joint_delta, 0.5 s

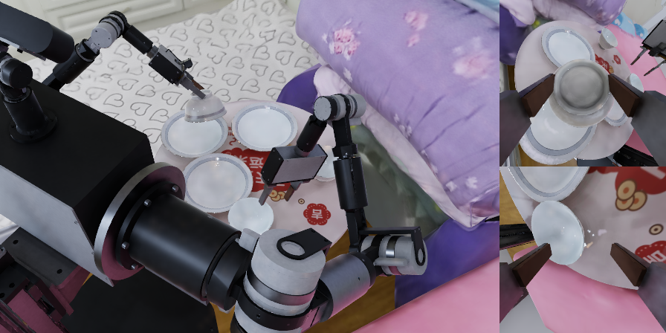R joints 150 -73 -125 -89 80 131 4, 359 -258 96, -32 20 -93, 79 -49 -37, 73. L joints -122 -87 130 -111 -46 83 -21, 531 92 165, 19 -75 -63, -69 -56 46, 61. Camera -252 -548 1059, 54 32 -78, 52 -85 0

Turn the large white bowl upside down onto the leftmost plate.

R500500500500500500500501 L485571655445574498674459
